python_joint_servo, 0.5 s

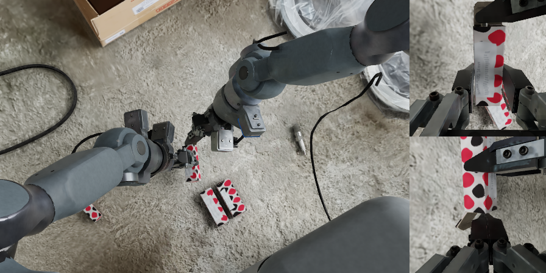R joints -5 65 -93 66 -25 20 -2, 365 6 48, -2 61 -79, 30 76 58, 0. L joints -4 -68 103 -74 -127 23 -4, 319 22 51, -16 -39 -91, -33 -84 42, 27. Camera 140 84 1476, 15 -8 -99, -48 -88 0
right.servo_j([-0.096, 1.141, -1.624, 1.147, -0.429, 0.347, -0.034])
right.gripper.move(0.000)
left.servo_j([-0.066, -1.184, 1.793, -1.297, -2.225, 0.406, -0.065])
left.gripper.move(0.027)

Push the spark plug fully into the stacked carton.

right.servo_j([-0.089, 1.134, -1.626, 1.106, -0.435, 0.397, -0.019])
left.servo_j([-0.068, -1.185, 1.798, -1.296, -2.228, 0.404, -0.061])
left.gripper.move(0.023)
